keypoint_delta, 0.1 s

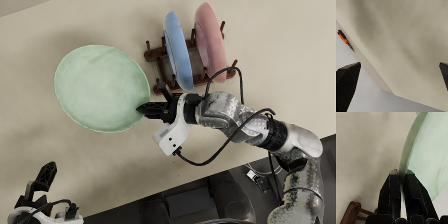R -52 669 147, -86 48 15, -38 -81 44, 5. L -239 681 -3, -2 75 66, -35 61 -71, 83. Camera 836, 0 98 21, 100 0 0

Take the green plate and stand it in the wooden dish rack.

R537471515478459497490469500 L496503498499504494501500502
